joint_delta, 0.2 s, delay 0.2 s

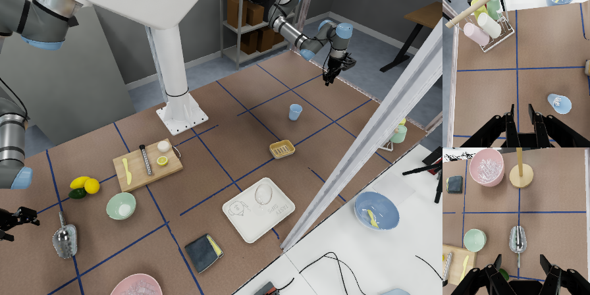R joints 97 -95 97 -94 142 -7, 447 -831 248, 4 13 -99, -1 -99 -13, 88. L joints -83 -83 -102 -99 -131 -12, 476 774 233, 9 6 -99, -3 -100 -6, 36. Camera 1066 -398 1074, -51 34 -79, 56 83 -1

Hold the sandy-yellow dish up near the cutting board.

L710478401460704006494
